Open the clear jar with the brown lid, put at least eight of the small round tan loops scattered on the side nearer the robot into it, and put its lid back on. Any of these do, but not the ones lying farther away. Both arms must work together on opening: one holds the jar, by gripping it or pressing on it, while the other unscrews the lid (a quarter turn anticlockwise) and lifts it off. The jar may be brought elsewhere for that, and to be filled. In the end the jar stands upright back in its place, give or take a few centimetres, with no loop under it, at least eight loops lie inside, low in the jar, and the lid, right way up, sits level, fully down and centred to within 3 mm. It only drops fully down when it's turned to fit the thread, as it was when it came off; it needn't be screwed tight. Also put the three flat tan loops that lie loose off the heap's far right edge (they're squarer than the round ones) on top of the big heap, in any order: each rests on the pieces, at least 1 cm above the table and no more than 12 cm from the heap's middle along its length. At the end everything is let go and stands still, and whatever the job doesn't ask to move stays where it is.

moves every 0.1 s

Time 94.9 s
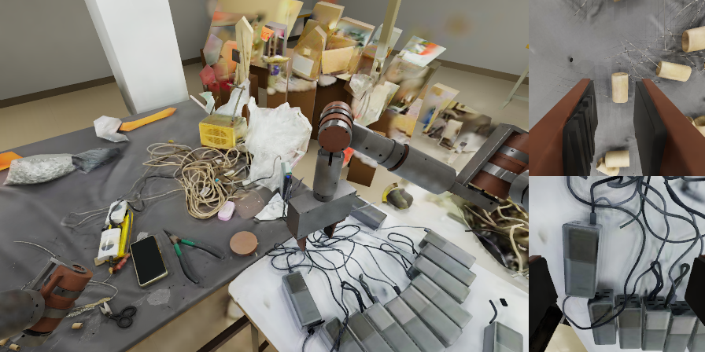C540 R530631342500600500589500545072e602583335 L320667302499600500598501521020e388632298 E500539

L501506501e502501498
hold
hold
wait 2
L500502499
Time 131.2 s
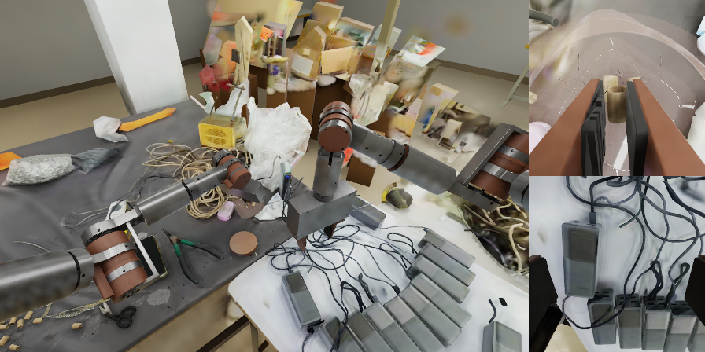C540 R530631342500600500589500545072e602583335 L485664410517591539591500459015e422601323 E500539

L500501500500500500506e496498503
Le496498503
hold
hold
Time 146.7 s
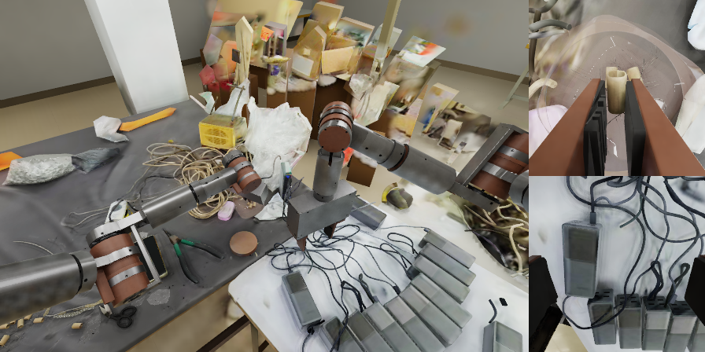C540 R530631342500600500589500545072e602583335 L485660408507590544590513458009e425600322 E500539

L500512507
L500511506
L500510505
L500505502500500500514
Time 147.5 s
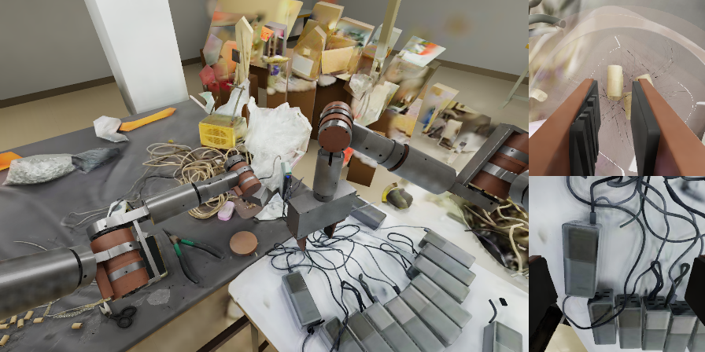C540 R530631342500600500589500545072e602583335 L484665410506590543590514459016e426598323 E500539

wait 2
L500495498
L499489495
L499488494
L499489495
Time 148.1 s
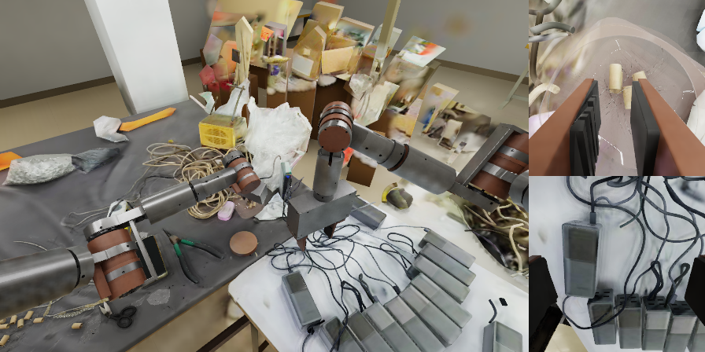C540 R530631342500600500589500545072e602583335 L484660409506590544590514459016e424598324 E500539

L499488495e489497506
L500492496e490495507
L499492496
L499489495
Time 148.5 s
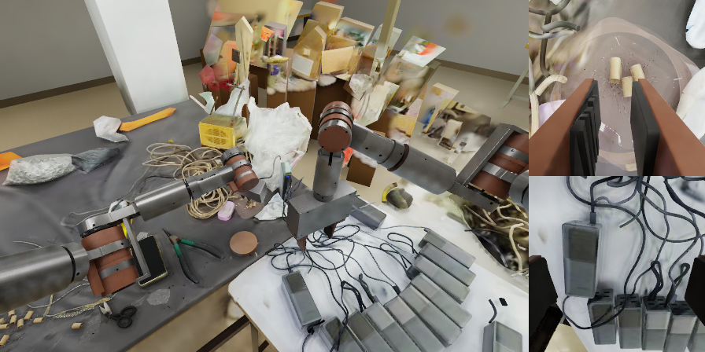C540 R530631342500600500589500545072e602583335 L484656406506590544590514459016e420598325 E500539

L499488495
L499488494
L500488494
L500493497
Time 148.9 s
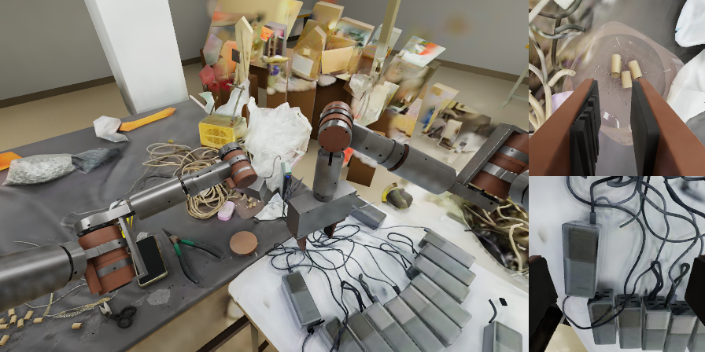C540 R530631342500600500589500545072e602583335 L484651404506590544590514459016e419598326 E500539

L499492496500500500516
L499489494500500500516
L500493497
hold
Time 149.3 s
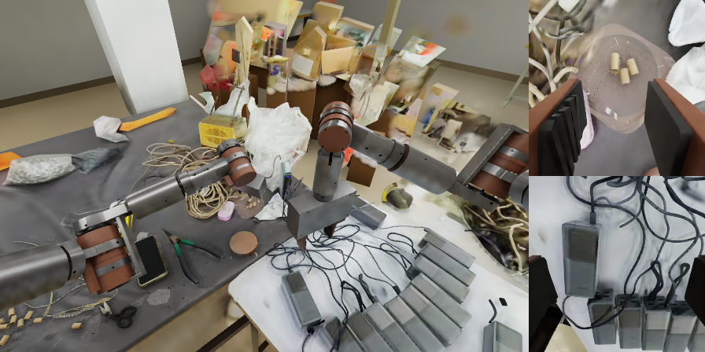C540 R530631342500600500589500545072e602583335 L484647403507590544590514458032e418598326 E500539

hold
hold
L498498501e499500500
L491492504500497499500e497502500
L482485508500494498500e495503500
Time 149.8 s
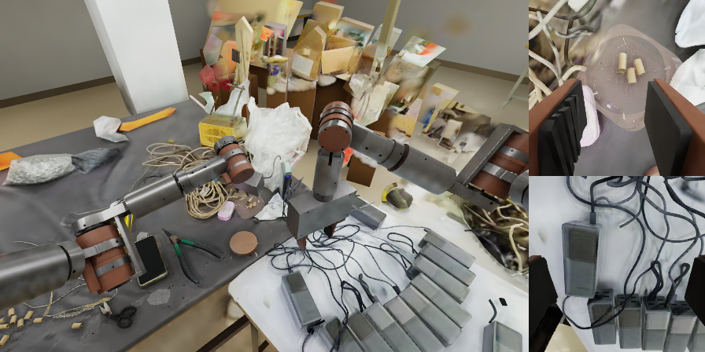C540 R530631342500600500589500545072e602583335 L481645404506590544591513461032e417598326 E500539

L472478511500492498500e493504499
L461473513499490497500e492506499
L450471513499487496500e490507498
L439471511498483495500e489508498
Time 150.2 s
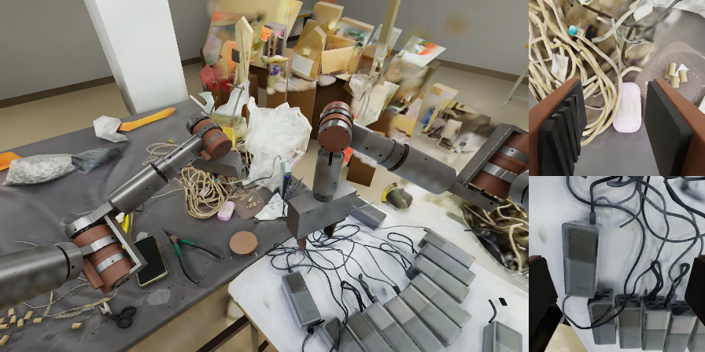C540 R530631342500600500589500545072e602583335 L461633409502590544597508479032e413601325 E500539

L430473507497481495500e489508497
L422476501497480495500e489509497
L416481493496478494500e488510496
L414487484494477493500e489510495
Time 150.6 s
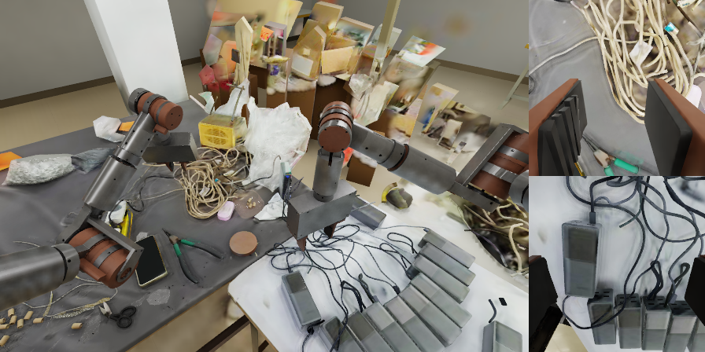C540 R530631342500600500589500545072e602583335 L426623407496593537599500510032e409605324 E500539

L416494475493477493500e491509495
L421499467492477492500e492509495
L431504462492478492500e493508495
L442507460492480492500e494507495
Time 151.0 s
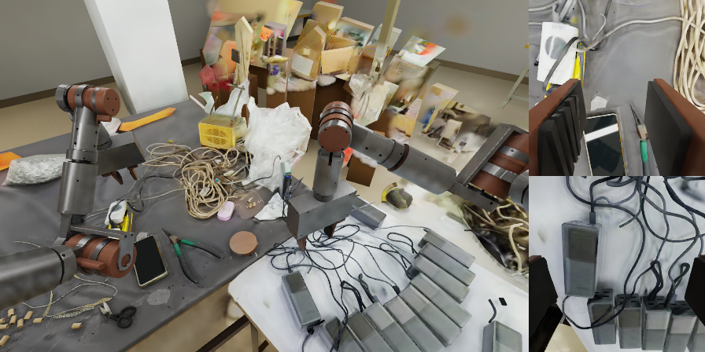C540 R530631342500600500589500545072e602583335 L394623391496597524590493544032e405608321 E500539

L454508461492482493500e496506496
L466507466493485494500e497505497
L478505474496490495500e498504497
L488504485498495497500e499503498
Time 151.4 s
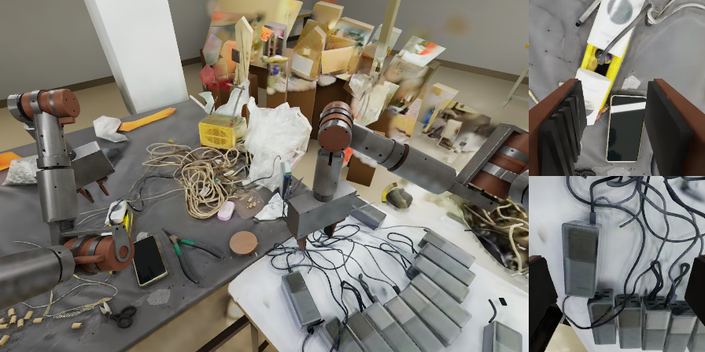C540 R530631342500600500589500545072e602583335 L380626378500599515579490561032e404610320 E500539

L496502495e499501499
hold
hold
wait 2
L496502499500498500500e499501499
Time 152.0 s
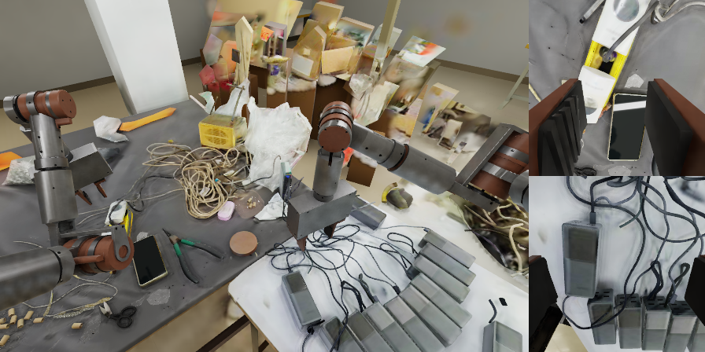C540 R530631342500600500589500545072e602583335 L380627377501599515578490562032e404611320 E500539

L487507494500494498500e498504497
L475514487500488496500e496508494
L464521479500482496500e494512491
L455527469499478495500e493515488
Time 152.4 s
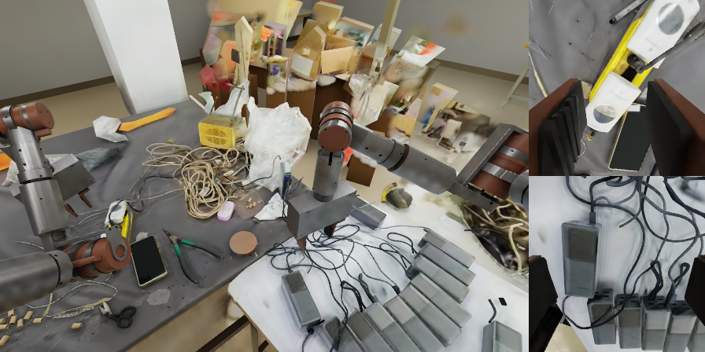C540 R530631342500600500589500545072e602583335 L367634370503599515563486577032e402615317 E500539

L449532459499474494500e492516487
L446535448498470495500e492518485
L447536438497468496500e492518483
L451536429496467497500e492518483
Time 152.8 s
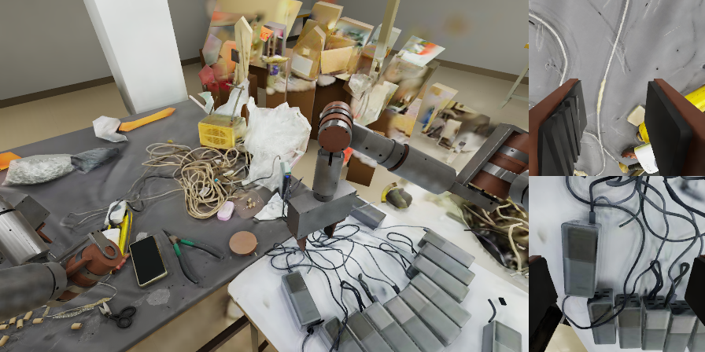C540 R530631342500600500589500545072e602583335 L344649346503599513521486597032e398622310 E500539

L457534422495467498500e493517483
L465530420494469498500e493515484
L474526421494471499500e494513486
L482520428494474500500e496511487
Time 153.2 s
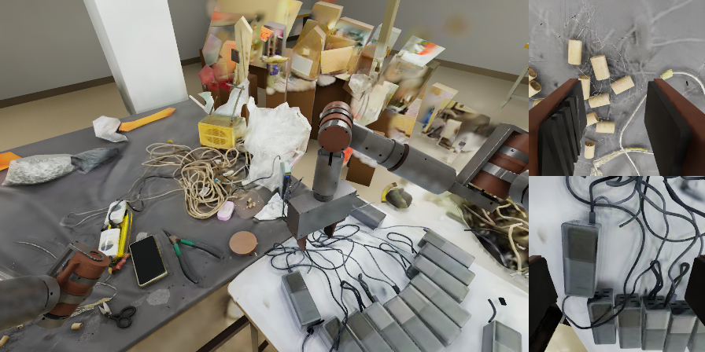C540 R530631342500600500589500545072e602583335 L331661311500600506475495597032e396628304 E500539

L490515439495479500500e496509489
L495510454496485500500e497506492
L498506473497491500500e498503496
L499502491499497500500e499501499
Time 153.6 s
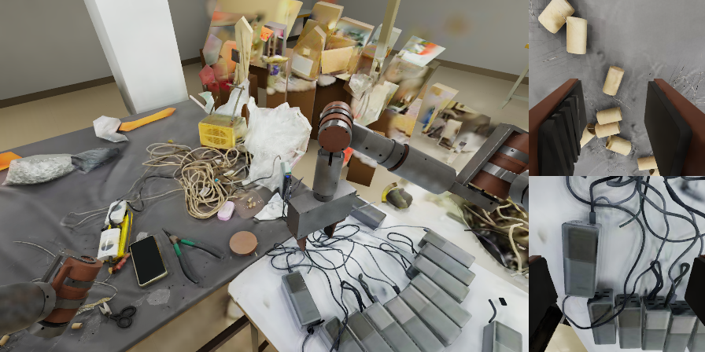C540 R530631342500600500589500545072e602583335 L328665295499600500457500590032e395630301 E500539

hold
hold
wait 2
L501505500e503501498
L503513500e508504494
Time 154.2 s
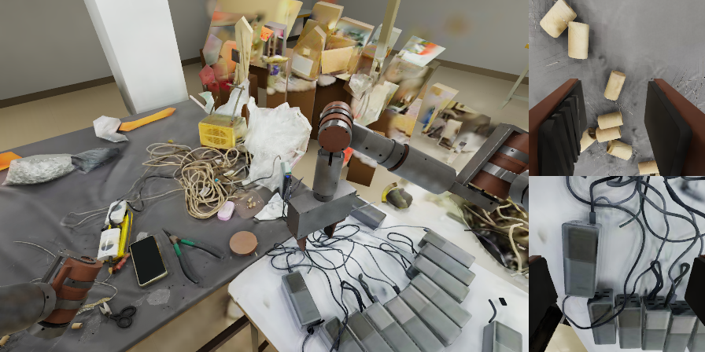C540 R530631342500600500589500545072e602583335 L328666295499600500456499590032e395631300 E500539

L504514499e508505493
L502507499e504502497
hold
hold
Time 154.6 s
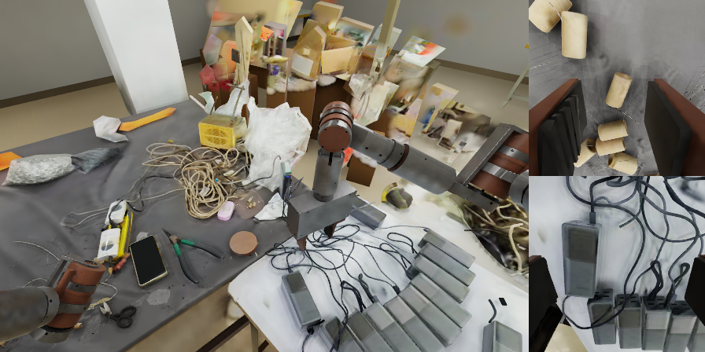C540 R530631342500600500589500545072e602583335 L329669294499600500456499590032e397632299 E500539

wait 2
L500501501
L501503502
L501506501
L501507501e506495506
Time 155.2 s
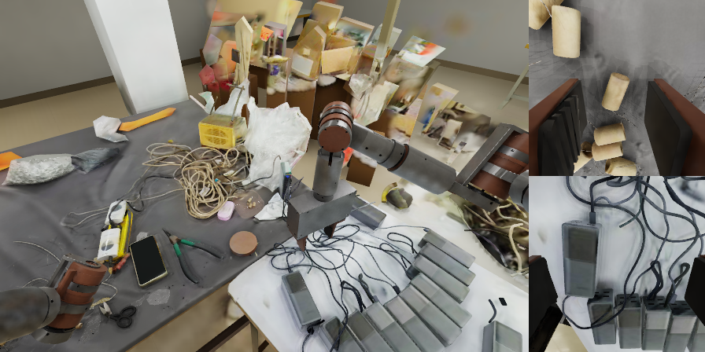C540 R530631342500600500589500545072e602583335 L329670295499600500456499590032e398632299 E500539

L501505500e506494508
L501504501
L500502501500500500468
L501501501500500500468
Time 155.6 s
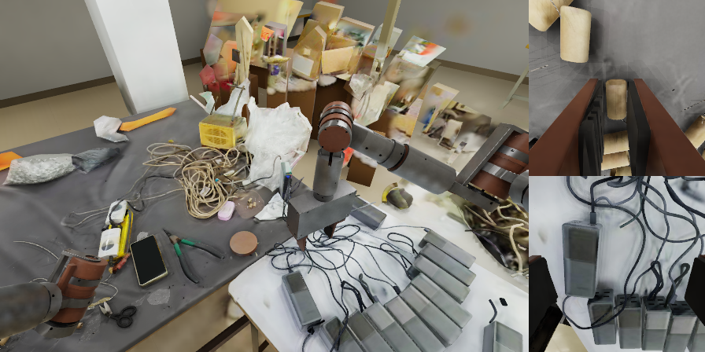C540 R530631342500600500589500545072e602583335 L329671294499600500455500589011e400630300 E500539

L502501501501501500488
L503501501500500499490
L501499500500500500490
L499500500500500500490
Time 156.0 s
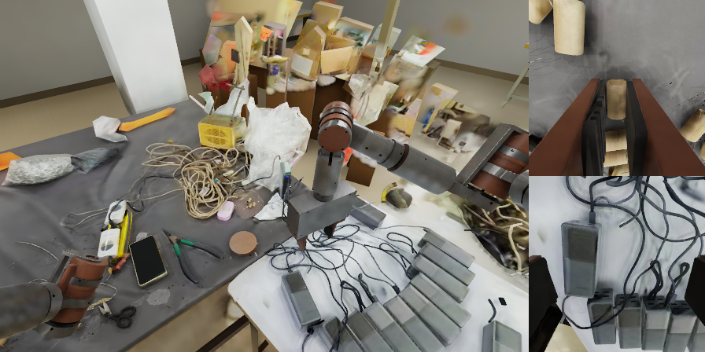C540 R530631342500600500589500545072e602583335 L330671294499600500456500590010e400630300 E500539

L500494500
L500488501
L500487501
L500487500e499489514
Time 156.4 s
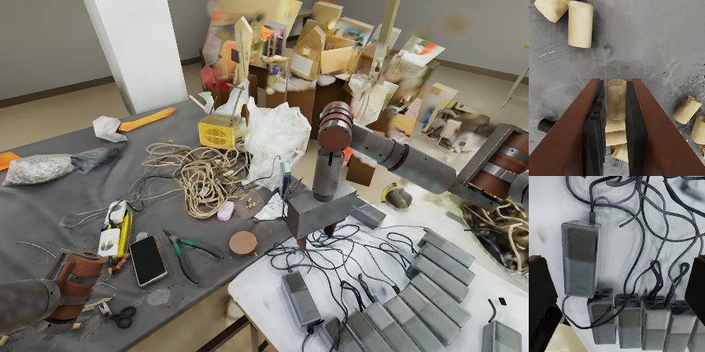C540 R530631342500600500589500545072e602583335 L330667294500600500456500590010e398629302 E500539

L499486500e499486516
L500492502
L499498501
L500500501
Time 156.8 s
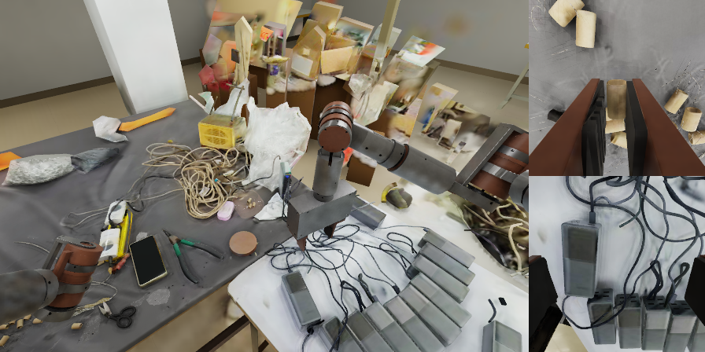C540 R530631342500600500589500545072e602583335 L330664294499600500456500590010e398626306 E500539

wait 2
L501499504500502500490e502500500
L505496516501507500490e506499501
L510493533502514500490e510496503
L516489547503521500490e514494505
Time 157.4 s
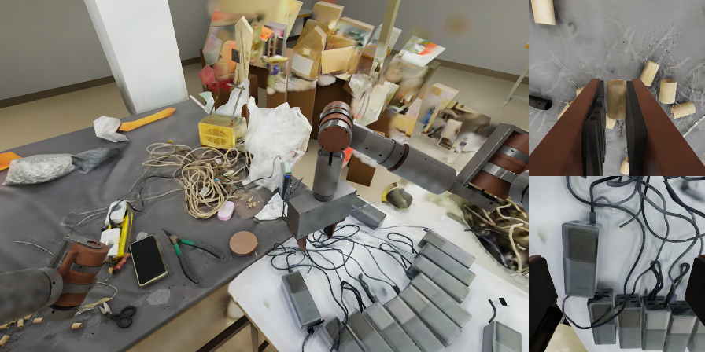C540 R530631342500600500589500545072e602583335 L332661304499600502470498595010e400625307 E500539

L524484558503526500490e517492506
L532479565504529500490e519491507
L541475568504532501490e521489507
L548471567504533502490e524487507
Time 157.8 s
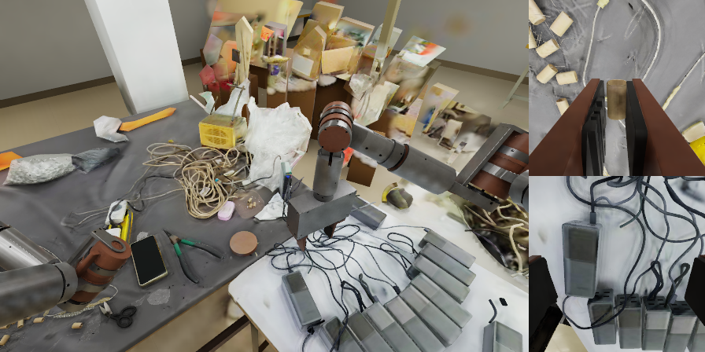C540 R530631342500600500589500545072e602583335 L347652332501600507515493599010e409621309 E500539

L553468563504533502490e524486507
L556466556504532503490e523486507
L557467547504529504490e523486505
L552469538504526504490e520487504
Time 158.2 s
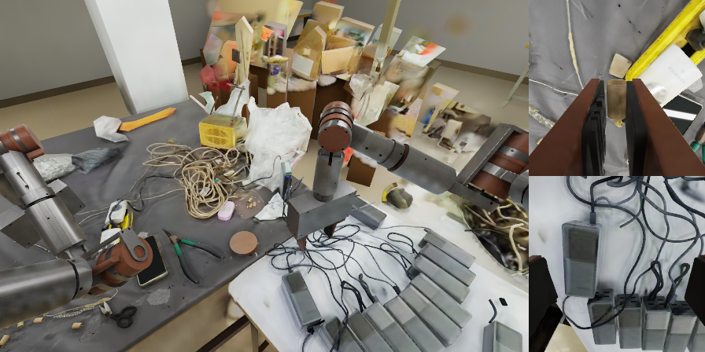C540 R530631342500600500589500545072e602583335 L368640353501599511554490584010e418615312 E500539

L545473528503522503490e516488504
L534479519502515503490e512491503
L520488511501509502490e508495501
L507495504501504500490e503498501
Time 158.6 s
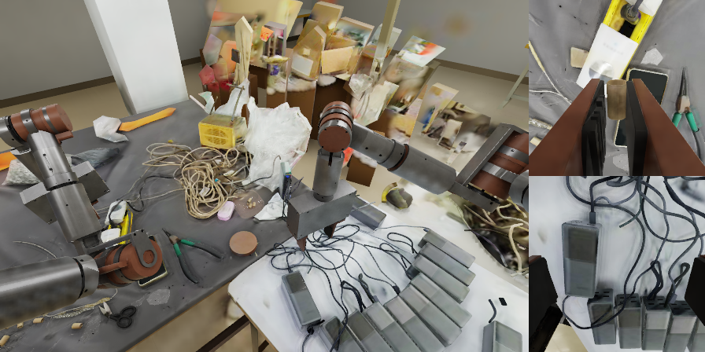C540 R530631342500600500589500545072e602583335 L383631362500599514573490567010e423612313 E500539

L502499501
hold
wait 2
L502499506501502501490e500500500
L508496522504507503490e499500501
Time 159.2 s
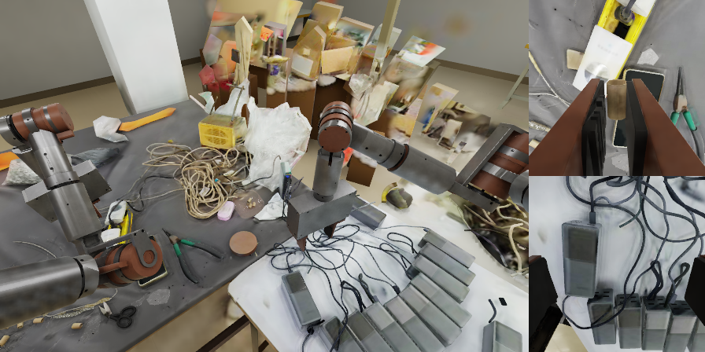C540 R530631342500600500589500545072e602583335 L384630365500599516576489564010e423611314 E500539

L520493542508514505490e498499502
L534491558511521507490e497499503
L552490566512526507490e497498504
L571494566512529506490e497498505
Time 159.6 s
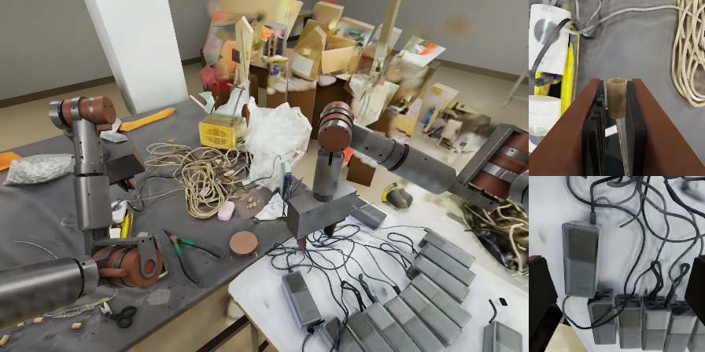C540 R530631342500600500589500545072e602583335 L399626388499595531592489538010e422610315 E500539

L588500559511531505490e497498504
L600508544509531503490e497498505
L604518528507530501490e498498504
L601527512503527500490e499497504
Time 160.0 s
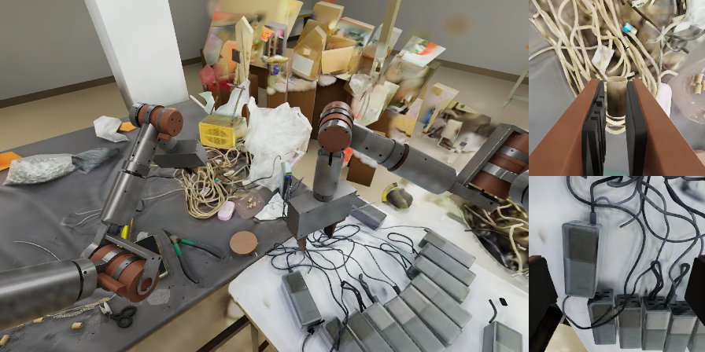C540 R530631342500600500589500545072e602583335 L447631410515589543598490485010e421609317 E500539

L590534497500522499490e499497504
L576536489499519498490e500498502
L557534485498514498490e500498502
L538527486497509499490e500498502
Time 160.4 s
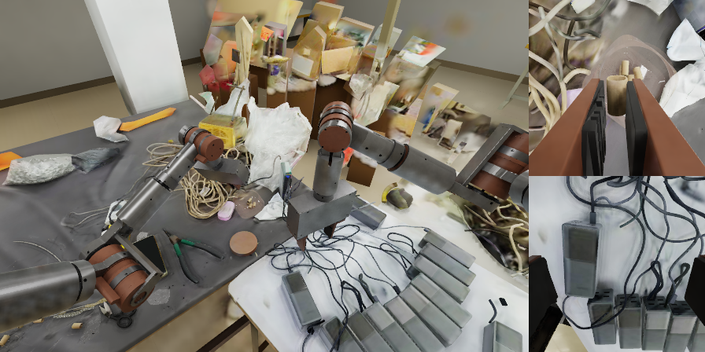C540 R530631342500600500589500545072e602583335 L476644407528589537592487462010e421609318 E500539

L521516491498505500490e500498502
L507506497e500499501
hold
hold
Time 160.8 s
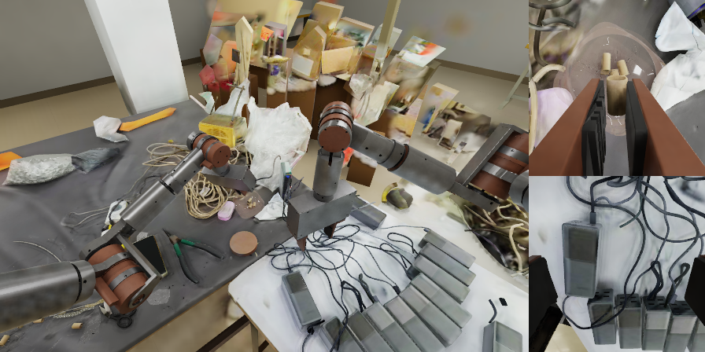C540 R530631342500600500589500545072e602583335 L481648404530590533590486458010e421608318 E500539

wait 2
L501505502
L503511504
L504512505
L503512505e491494508
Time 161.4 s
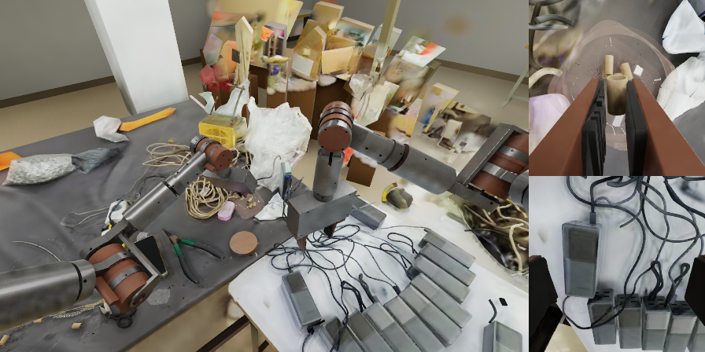C540 R530631342500600500589500545072e602583335 L482653406530589533590485459010e421608319 E500539

L504512504e489493509
L501513505
L503512505
L504512504
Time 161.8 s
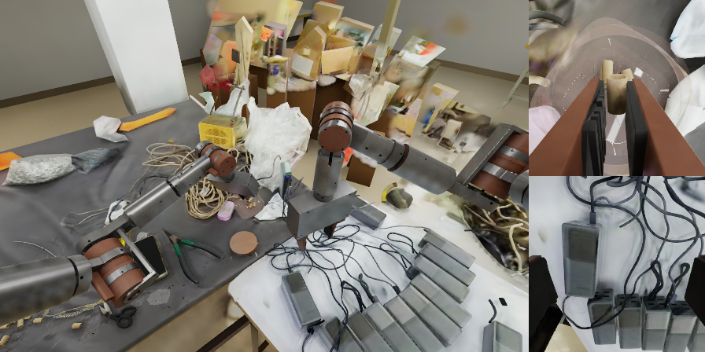C540 R530631342500600500589500545072e602583335 L483658408529590534590486459010e419606321 E500539

L504512504
L504512504e497491507
L504512504e497490507
L502510504
